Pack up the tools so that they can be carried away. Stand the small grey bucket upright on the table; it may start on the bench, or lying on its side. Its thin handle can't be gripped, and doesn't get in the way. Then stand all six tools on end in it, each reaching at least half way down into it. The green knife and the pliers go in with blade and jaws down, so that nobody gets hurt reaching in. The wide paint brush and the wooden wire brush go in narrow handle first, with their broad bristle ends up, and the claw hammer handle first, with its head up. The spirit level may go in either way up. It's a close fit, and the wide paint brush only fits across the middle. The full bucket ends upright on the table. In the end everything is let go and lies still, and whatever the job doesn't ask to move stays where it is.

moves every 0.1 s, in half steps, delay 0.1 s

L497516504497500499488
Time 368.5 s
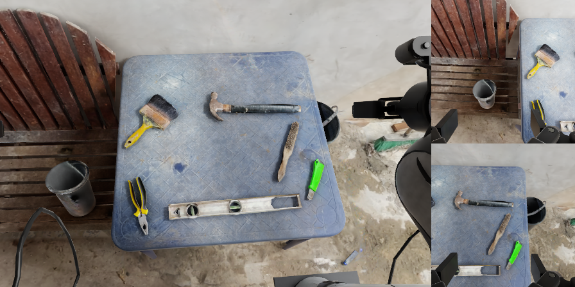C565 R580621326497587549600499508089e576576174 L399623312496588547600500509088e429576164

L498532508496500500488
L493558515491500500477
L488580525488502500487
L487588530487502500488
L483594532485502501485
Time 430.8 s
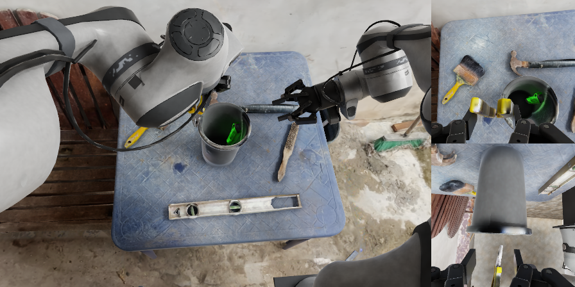C565 R551691365408534480523503403051e599582297 L495652356499591541600502498047e431550240

R542562532523468480509 L542508527
R543572538527462478506 L550510537
R546580539528460476500 L554512541500502500490
R547582540528458476500 L557514542
R549584539530456475500 L557516542
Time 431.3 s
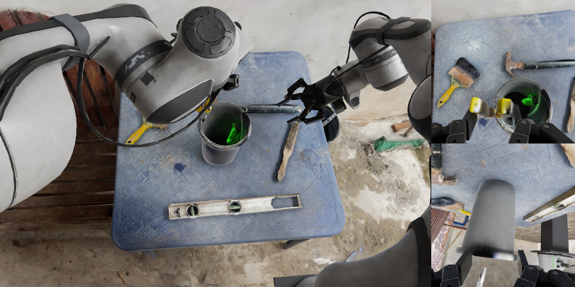C565 R559701368419549468542511410060e599588301 L500652358500591541600501496047e433551243

R552582540530456475500 L557516542500500500490
R553582539530456475500 L557514542
R555580538527456474500 L557514542500500500490
R554580537527456474500 L553518539
R554580537527456474500 L551522536
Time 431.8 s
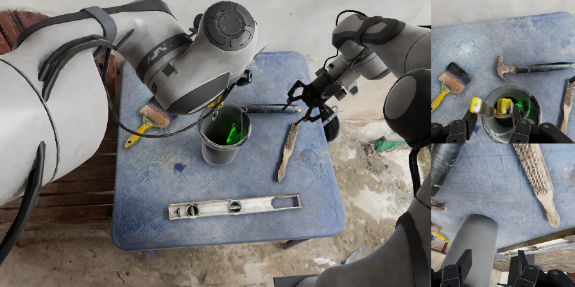C565 R569715374438568460566517426060e595595307 L508654363502591541600501494047e438553249

R554580537527456474500 L541536530
R553578535527456474500 L532550526
R555576534527456474500 L522566520
R555576534527456474500 L517576518
R548568529522460479500 L517586518
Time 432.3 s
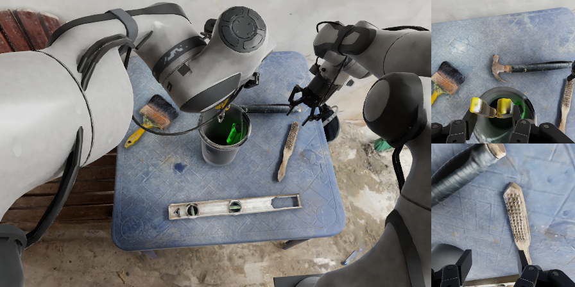C565 R578728379461583461584515448060e591600310 L513661365502592539600501494047e442557255

R541558525519466481500 L514594517
R527540517511476487500 L510598515
R519522510507484492500 L508602511
R513510507503490496500 L508602510
R510504506501492497500 L507600508
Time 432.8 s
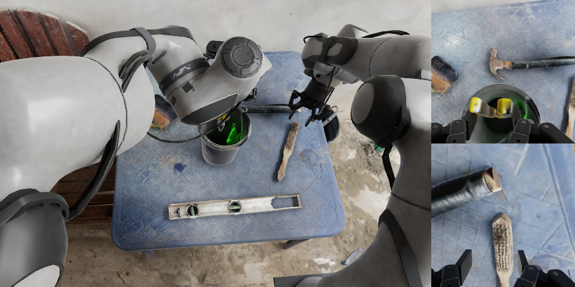C565 R583737382474589464592512462060e588603312 L514677366501592539600501494047e447561262

R509504504501494497500 L508600507
R506504503501494497500 L508594507
R504504503 L508572507
R501504502 L508562507
L508550510
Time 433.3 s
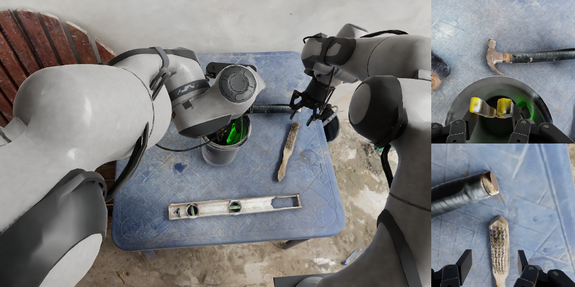C565 R585737383476590464593511464060e587603312 L514694365501592538600501494047e452567267

L508544511507500501490
L508542511507502501490
L508534511
L509530513
R497496499 L508528514
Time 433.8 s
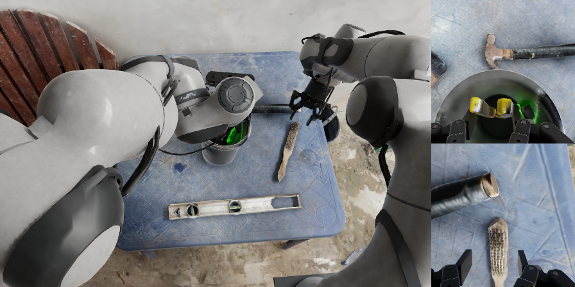C565 R585738383477590464593510465060e586604312 L514700364501592539600501494047e454570270

R497496499 L508526514
R497496499 L509528513
R497496499 L509528513
R496498497 L509524513
R496498497 L509518513
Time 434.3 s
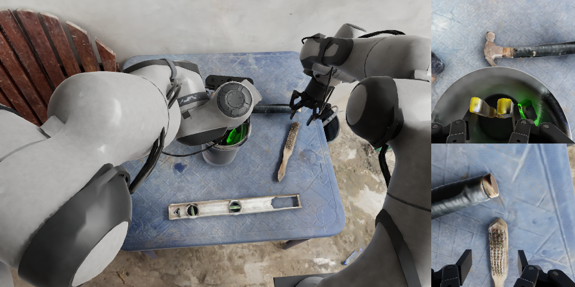C565 R585737383477590464593510465060e586604312 L514704364501592539600501494047e456571271

R496498497 L509512513
R497498499 L509508513
L509508513
L508508510
L506508506
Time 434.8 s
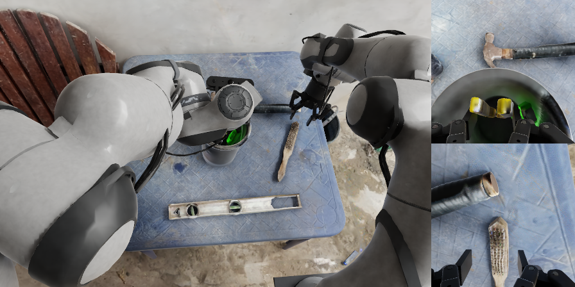C565 R585737383476590464593510465060e586604312 L514705365501591540600501494047e457572271

L502506504
hold
hold
L498496501
L499496498
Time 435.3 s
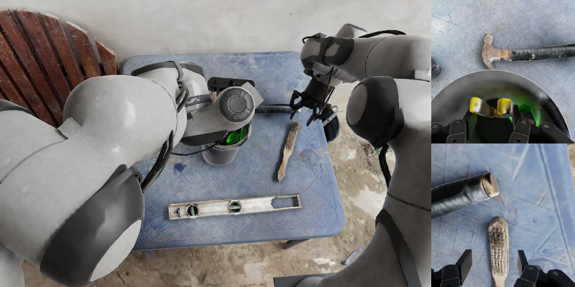C565 R585737383476590464593511465060e586604312 L515706366501591541600502494047e458574272

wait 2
L498498496
L498498496
L498498496
hold
R498508496 L498496496498500501514
R497516495 L498496496498500501510
R496536489 L498496496498500501510
R494554485 L498500496
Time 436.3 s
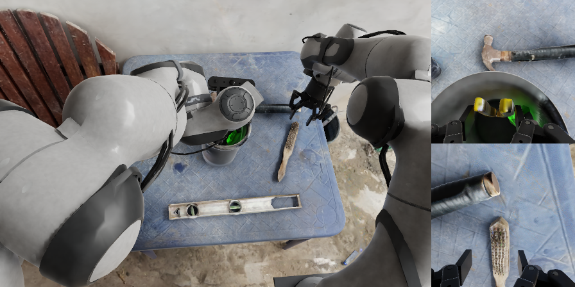C565 R584738383476590464593511465060e586604313 L515705366501591542600501494055e458573272

R494560485 L495496491
R494562489 L494490485
R495548496 L493462474
R498534501 L492436464
R500520504 L490442465
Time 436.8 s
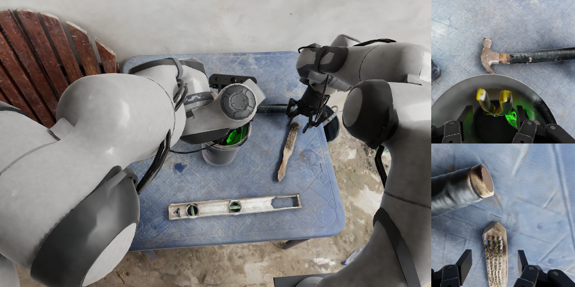C565 R583746379475589462593511465060e586608314 L516702366502591542600501494057e457572270

R500512509 L481434460493498499500
R500510509 L475434459488498495500
R500510509 L459448467481500485500
R500510509 L446462480473500480500
R501510506504500498460 L430480493467502473500
